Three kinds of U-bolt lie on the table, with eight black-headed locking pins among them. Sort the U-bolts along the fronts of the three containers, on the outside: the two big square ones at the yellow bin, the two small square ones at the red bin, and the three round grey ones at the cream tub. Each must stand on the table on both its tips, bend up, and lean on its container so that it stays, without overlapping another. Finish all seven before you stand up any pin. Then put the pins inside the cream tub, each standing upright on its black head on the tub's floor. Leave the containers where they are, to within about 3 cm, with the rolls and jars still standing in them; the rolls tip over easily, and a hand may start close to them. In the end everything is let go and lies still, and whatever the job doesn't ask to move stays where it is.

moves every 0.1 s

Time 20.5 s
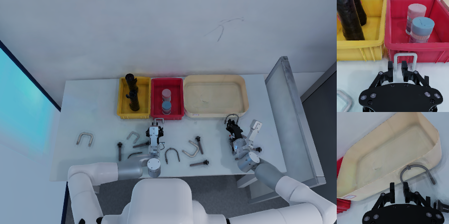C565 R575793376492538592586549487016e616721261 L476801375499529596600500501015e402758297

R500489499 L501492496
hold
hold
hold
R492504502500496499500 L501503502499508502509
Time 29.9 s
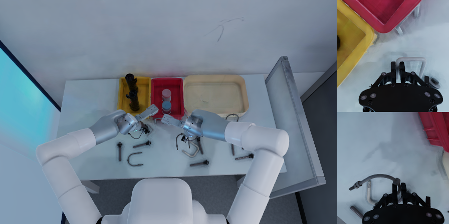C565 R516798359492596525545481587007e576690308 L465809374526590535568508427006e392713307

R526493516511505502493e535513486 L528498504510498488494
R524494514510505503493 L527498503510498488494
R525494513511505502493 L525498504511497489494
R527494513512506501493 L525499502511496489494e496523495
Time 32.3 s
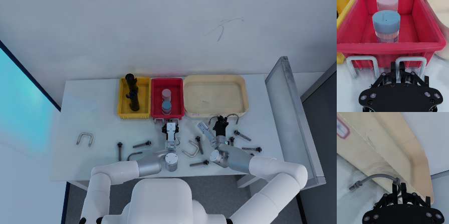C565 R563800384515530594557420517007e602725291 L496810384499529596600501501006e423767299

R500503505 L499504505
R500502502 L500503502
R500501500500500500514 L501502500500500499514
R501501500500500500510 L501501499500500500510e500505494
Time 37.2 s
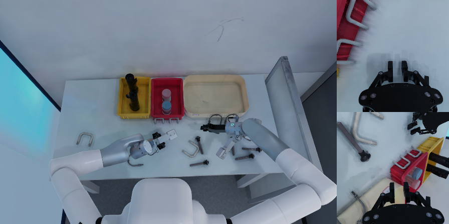C565 R535786361432568525430429502016e611706278 L486814358536581547542531415015e390740301

R489506484504485489500e497501506 L482498484494505507500
R487507483504484490500 L481498483494505507500
R488509483504484489500 L480497482494505506500
R488509483505485488500 L479496482494505506500
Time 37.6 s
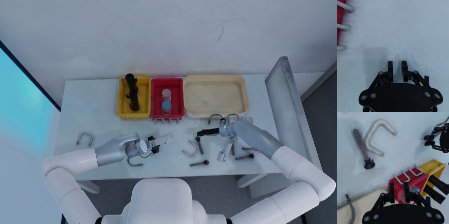C565 R531789354439578516421442482016e609706280 L478813350531588536533526409015e386734300

R489510483505485488500 L479496481494505506500
R489510482504484489500 L479495481494504506500
R490511483504484488500 L478495480493504506500e492475498
R490512483505485488500 L478494480493504505500e492473498
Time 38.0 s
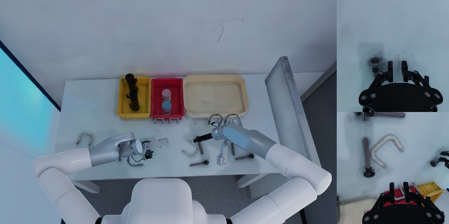C565 R527793348450586510418458461016e607704285 L470812341526593524525518405015e382726298

R490512483505485489500 L477493481494503505500
R491512484505484489500 L478494481494503505500
R491512485505484488500 L479494480494504505500
R492512485505485488500 L479493482494503506500
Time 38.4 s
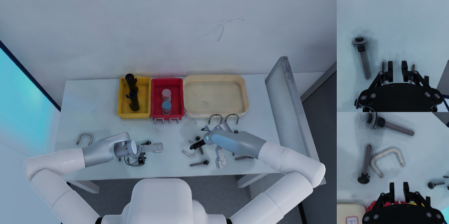C565 R524798342464593507423475441016e603702290 L461810332520597514519510402015e379719296

R493511487505487490500e491500511 L482493484494502506500e498477499
R495508491503491493500e494501507 L488495491497502503500e501479501
R496507492503492494500 L490496493497502504500
R497507494504492494500 L490496492496501505500
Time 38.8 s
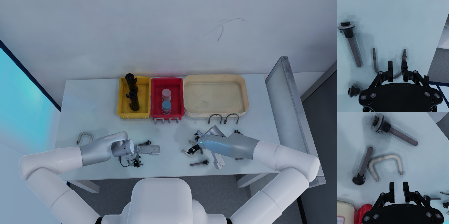C565 R522801339473596509430487430016e600702293 L456808327514599507516505401015e379712296

R497507493503493495500 L492496493497501505500
R498507494502494495500 L493497494498501504500
R499505495501496497500 L497499496e506483504
R499505496501496497500 L496499497499500503500e510480507
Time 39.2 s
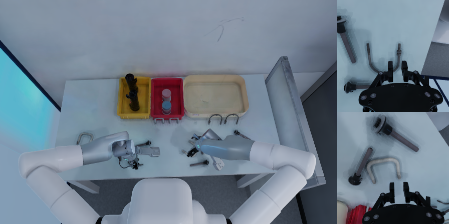C565 R521803338477597510435492425016e598702295 L454807325510599504515502401015e381708297

R500506497502495496500 L493498497498500507500
R499506496503494495500e491494508 L493498496497501507500
R499506495503493495500e491494508 L495498497498501506500
R500503497502495496500 L496498499499500505500e513483507
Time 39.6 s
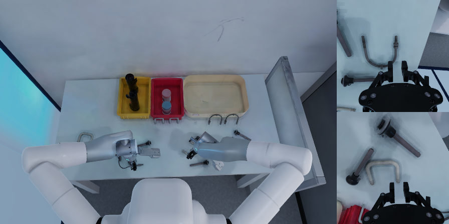C565 R521805336482598512440499420016e596700298 L452807323501600500514500401015e384704300

R500502499 Le510484505
L497499504
L498500502
hold
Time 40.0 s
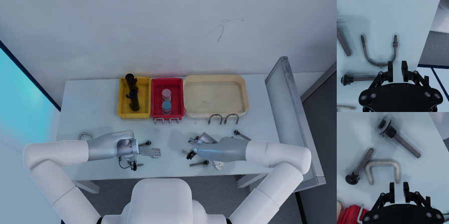C565 R521805336483598512441500419016e595701299 L451806323500600500514500401015e387701302

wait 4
R498513501500500500505 L500513501500501500500
R496526502500499500505 L501526501500502500500
R496528501 L499528498
R496523500 L499524497
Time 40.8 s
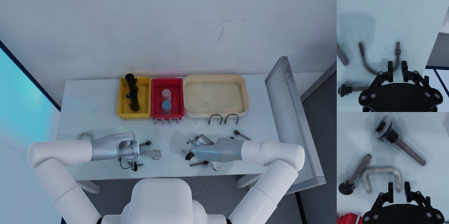C565 R520813337483598512442500419021e592704301 L451814324500600500513500401015e389704304

R497516501 L499517499e506503506
R498512501e499512502 L500513498e506500505
R499507501e501510500 L499507500
R498505500 L499504499
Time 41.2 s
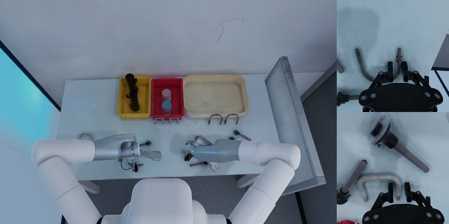C565 R519818337483598512442500419021e591708303 L451819324500600500513500401015e391705306

R499503501500500500494 L500504498500500500494
R499503501500500500494 L500505499500500500494
R500502500500500500481 L500504499500500500486
R499502499500500500484 L499502500500500500490
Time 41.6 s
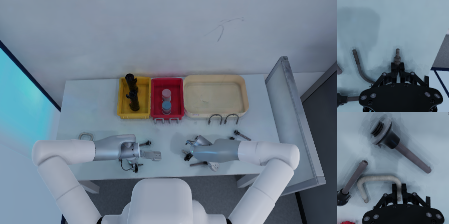C565 R519818338484598512442500419008e591709303 L451819323500600500513500401005e391706306

R499501499500500500493 L499501500
R499501499500500501493
R499501499500500501493
R500495499 L499495500
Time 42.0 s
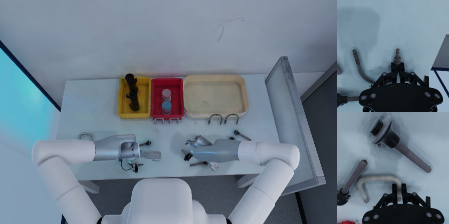C565 R519818338483598512442500419008e591708303 L451819323500600500513500401005e390705305

R500489499 L499489500
R500475501 L500475500
R499464503 L501465501
R498473504 L503475503
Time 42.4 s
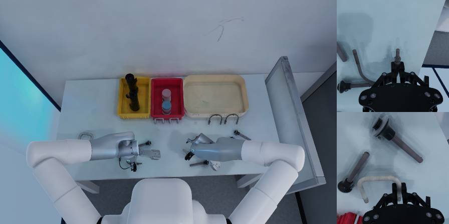C565 R519810337483598511442499419008e593705301 L451810323499600500513500401005e389701303

R498488504 L503490502
R500498501 L501497499
L501498499
R500498501 L501498500
R499498501 L501498500
hold
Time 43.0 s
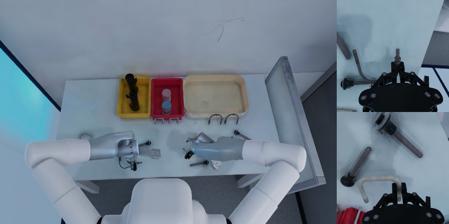C565 R519808337483598512442500419008e593704300 L451809323500600500513500401005e389700303

hold
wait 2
R495492500496504505493 L501492504500502498496
R489485499491508511493 L501484509500504497496
R486482503491510514493 L499481517501505498496
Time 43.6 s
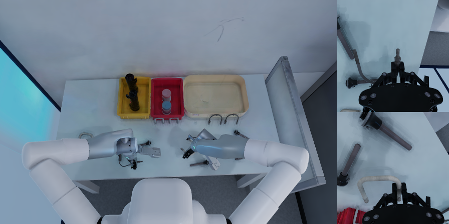C565 R515804336473596505437487423008e595704299 L452805325503600499508499400005e388696301

R483485503491510514493 L498482521501505498496
R479488502491510514493 L499484524502504499496
R477490501490510514493 L499486525502503500496
R474492500490510514493 L500488526502503500496
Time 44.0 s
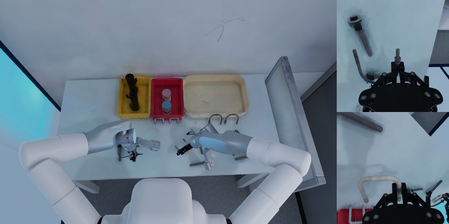C565 R506799336454589497433463436008e596706298 L452799334505600500502500400005e390691301

R473494500491510514493 L500488527503503501496e503500503
R471496499490510513493 L500489528503503501496e503503504
R469498499490510513493 L504490527502503499496
R468499500491510514493 L504492528502503500496
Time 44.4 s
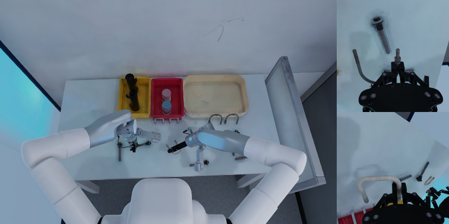C565 R493796336437577494434442452008e595711299 L453794344505600503498503400005e393690302

R469501499490510513493 L503491529503502501496
R470503499489511513493 L503492529503502501496e509504508
R469503500490511513493e494525503 L504492528503502501496e508506508
R471503500489511513493 L507495525502502500496
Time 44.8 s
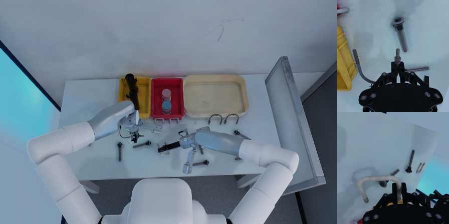C565 R480796337422562495441424471008e593718301 L455791355504600506495506400005e397690305

R470502500489511513493 L508495524502502500496
R471503502489510512493 L507496523502502501496
R472503502489510512493 L508496522
R474502504489511513493 L509497519501502501496
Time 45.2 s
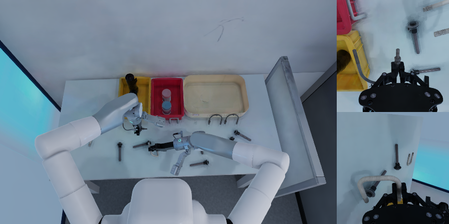C565 R468795338411546500454412492008e589727303 L458788363503600508492508401005e403690308

R475501503488510513493 L509497518
R476501504488510512493 L511498515502502501496e511506508
R477500505489510512493 L511499513e511507507
R479500505488510512493 L514500509
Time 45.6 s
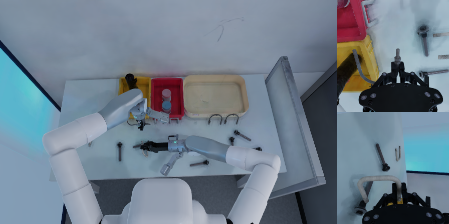C565 R459794340405530507471405512008e585736303 L462787369503599510490510401005e407692311

R480500506487510512493 L513500509500501500496
R482500508488510512493e489527494 L514501507501502500496
R483500508488510512493e489527493 L513501506
R486499508487510512493 L514501504500501501496
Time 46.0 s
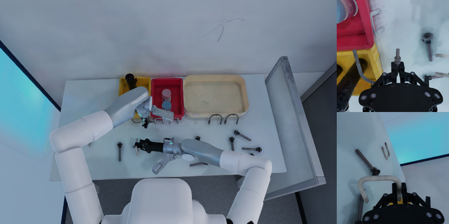C565 R452792344403515517491405531008e580745301 L468787372503599511488511401005e412692313

R487499508487510511493 L514501503
R489499509487510511493 L514502501
R490499508487510511493 L514503500500501500496
R492500509487511510493 L514503498
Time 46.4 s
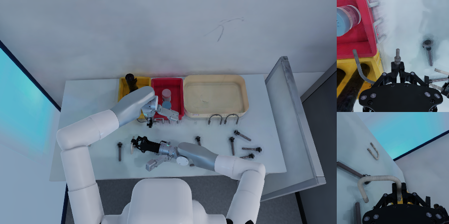C565 R447791348404503529512413548008e576753299 L473787372502599511487511401005e417693315

R494500510487512510493 L515502496499501500496
R496501510488512510493 L514502496
R498502510488512510493 L514503495500501501496
R500503511488512510493 L514504494500502500496
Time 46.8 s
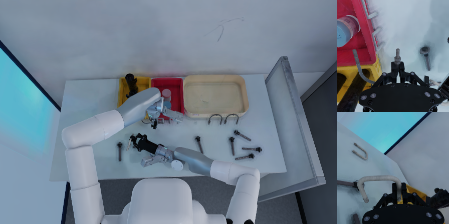C565 R446790352411496546533425558008e573759295 L478788370502599510486510402005e420694315

R501503512488512509493 L515504493
R503504512488512508493 L514504492
R503503511489512508493 L515504491
R504504509489513508493e491518484 L515504491499501500496
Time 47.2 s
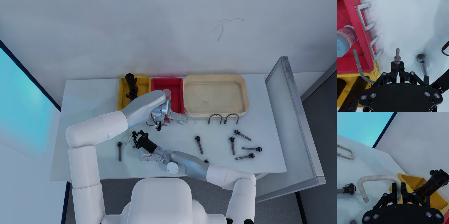C565 R448791358421494562552440561008e570765291 L484789367502599510485510402005e423695316

R504504509489513508493e490518483 L514504491
R506504508489513509493 L513504491499501500496e503509503
R506504509489513508493 L513504491e502510503
R507505508489513508493 L515505489499501498496
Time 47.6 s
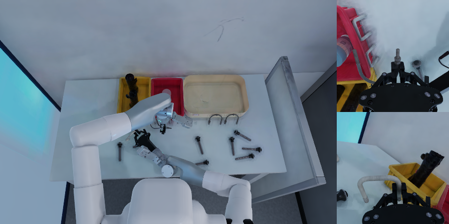C565 R451792363435496576570456557008e565771285 L489790364503600509484509402005e425697317

R507503508489513508493 L514505489
R508504507489513507493 L513506489
R508503506490512507493 L513506489499502499496
R509504506490512506493 L513506490
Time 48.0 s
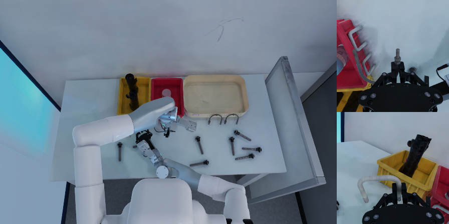C565 R455794367451503587583471548008e561775281 L494791360504600508483509402005e426699318

R510504506489513506493 L512507490
R509503506489513506493 L511508490500501499496
R509504505489512506493 L511508490
R510504505489512506493 L510509491
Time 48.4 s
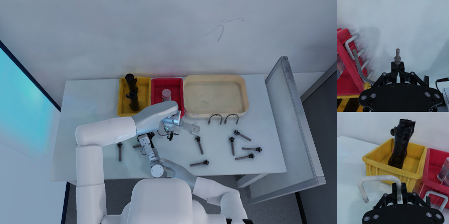C565 R460795370467514593593485535008e555778278 L498794357505599509483509402005e427701318

R510504505489512505493 L510511491499501499496
R508505506489512505493 L508513492
R508506506489512504493 L506514493
R508508507488512503493 L504516494498501501496
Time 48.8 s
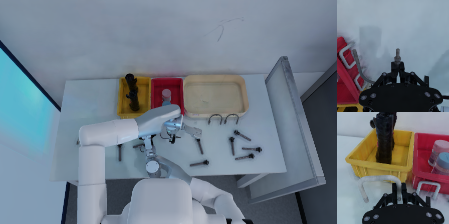C565 R464797372483527595598495520008e547779275 L501798354506600508482509402005e429704319

R507509508488513503493 L503518495497501502496
R505511509488514503493 L499521498497500502496
R503513510488514502493 L495523500497500502496
R502517513493509501493 L494524500496500504496
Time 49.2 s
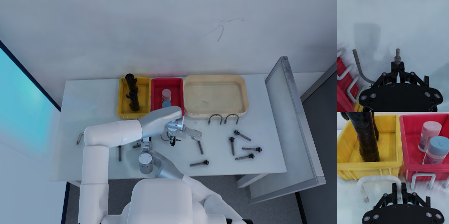C565 R466802376498541591600500502008e536779276 L500806353504600503481503402005e432708320

R500519516498503500493 L495525501496501505496
R502518515e500493514 L497524501498501503496
R501513514e501493515 L497524501e502521501
R500506512 L499520500e499520501
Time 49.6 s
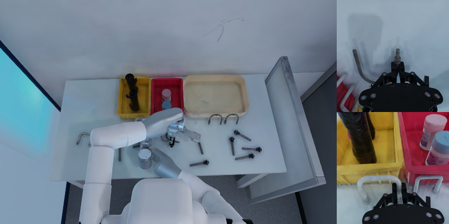C565 R466808382500542591600500500008e534776280 L499815354500600501480501402005e436714320

R500506509 L501516497
R499504504 L500510500
R500504501 L500507500
R500503500500500500514e504497507 L500503500500500500514
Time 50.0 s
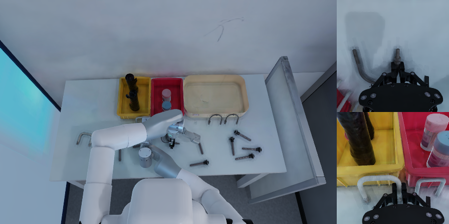C565 R466809384500542591600500500008e534776281 L499818353500600500481500402005e436717320

R499502499500500500513e505496508 L500501500500500500512
R500498495500499499511 L500499501500500500509
R501496490 L500498500
R500491485 L500492501e495502500
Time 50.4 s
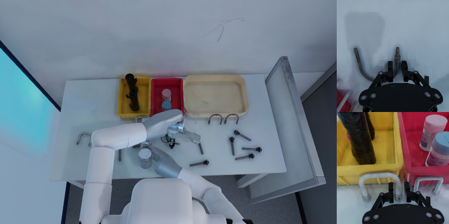C565 R466807381500542591600500500020e536775282 L499817354500600500481500402015e436716320

R499488481 L500486501e494498500
R499477480 L501475499
R499468481 L501465499
R498478489 L501475502
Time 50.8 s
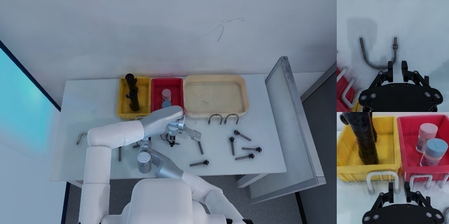C565 R466798375500542591600499500020e538777281 L499808353500600499481499402015e433713320

R499493496 L501491502
R501503498
R501503498
R500502499
R500502499
R500502499
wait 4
R498504501498492499500 L500494506502499500507
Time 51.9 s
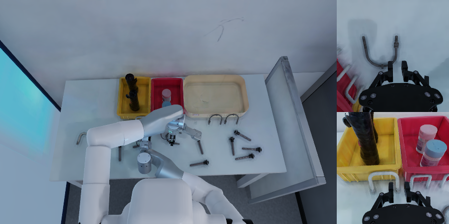C565 R466797374497543590600500503020e539777281 L499806354500600500481500402016e433711320

R495507502497484499500 L500487511505497500507
R496506505496483497500 L498478519506495499505
R493507505495483496500 L496474522505495498500
R490505505494484497500 L491473527505495499500
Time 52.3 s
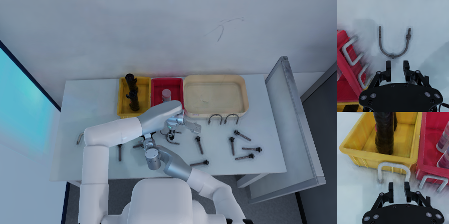C565 R462802374477551583596498528020e547775284 L498798361501600507487507401022e432707320

R493505505494486496500 L489473527505495499500
R494502505496490497500 L491479522504496499500
R495504504496492496500 L489480522504496499500
R493506502495490495500 L486478524504496499500
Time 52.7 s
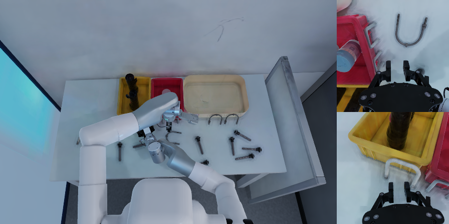C565 R459805374468560574590496543020e550771289 L494790369502599512493512401022e430703319

R493505503495490495500e504485518 L484477526504496500500
R495504502495491495500 L482478525504496500500
R496504502495490494500 L480478525504495500500
R495505501495490494500 L479478526504495500500
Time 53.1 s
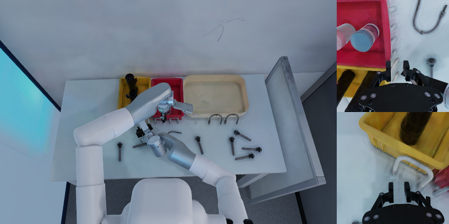C565 R456808374462568563582494556020e551766296 L487781379501599517499517401022e427699318

R497504502495491494500 L478478525504495500500
R496503500495491494500 L476479524504495500500
R497503500496491494500 L474479524504495500500
R498501501498495496500 L484487514503497500500
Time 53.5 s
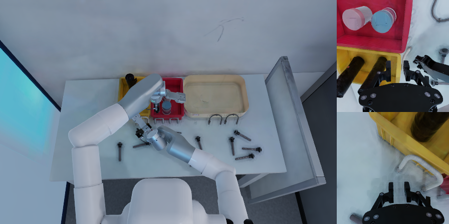C565 R455811373461576553574492566020e550760301 L479773388500598521505521402022e425696317

R500501501498495496500e501484513 L482488513503497500500
R500503499496492495500e502479516 L477486515503497500500
R504502502497492494500 L471482520504495500500
R506502503497492494500 L470483518504495500500e490489495
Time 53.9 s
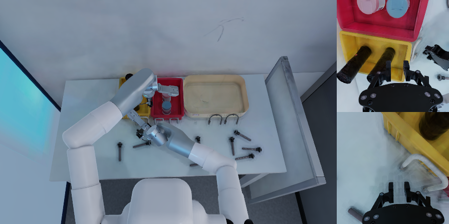C565 R455812372461580545568492573020e550755305 L471769393499597525509525403022e422694316

R506503500497491494500 L468485516503495500500e489489494
R508502503498492494500 L468486515503495500500
R511502502498492494500e504473515 L467489511502495500500
R514501502497491494500e505470516 L465491507502495500500
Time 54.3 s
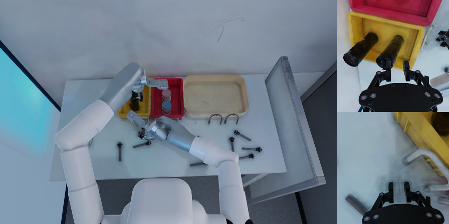C565 R457815370462586533556493583020e550746311 L458763398498596528516528405022e416691313

R515499505498492494500 L467492506502496500500
R517498504498492493500 L467496502501496500500
R519499500497491493500 L465499498500496501500
R519498502498492493500 L467500497499496501500
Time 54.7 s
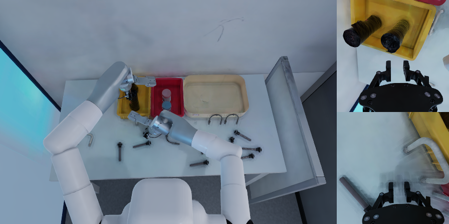C565 R463815369466591524544493589020e552737315 L444762399496596528521529407022e409690311

R522498501498492493500 L468503495499496500500
R524497497497491492500e503469509 L466507492498496500500
R525496499497492492500e501469508 L466508492498496501500e485496491
R525493499497492491500 L469510491498496501500e487497492
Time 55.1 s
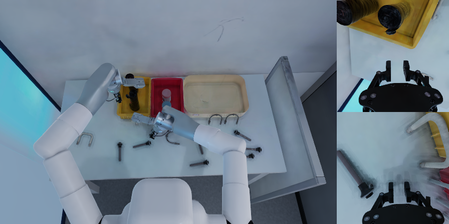C565 R472815367473595514532495595020e553727317 L432765396494597525526526407022e402690308

R527493496496493490500 L467512489498495501500
R526493495496493490500 L468514488497495501500
R525492494497493489500 L470515488497496501500
R525491493497494489500 L470517488497496501500
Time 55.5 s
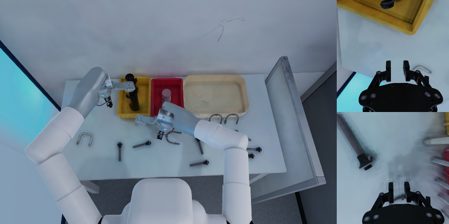C565 R482812363486599505523498597020e552718319 L419770392492597521532523408022e396690305

R524490491496494489500 L469518487496496501500
R523490491496496488500e489474501 L470520486496496501500
R522489491497497487500 L471521485496495501500
R521488491498498487500 L471522485496495501500
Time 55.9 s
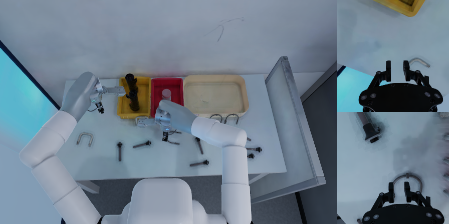C565 R492809358502600498518501598020e547710319 L408778386490598516538518409022e391693302

R518490491499499487500 L472522485496496501500
R514491490499500486500 L472523485495496500500
R511492490499501487500e476485498 L474522486495496500500e488515496
R506495497500501493500 L473522486496495501500e488516496
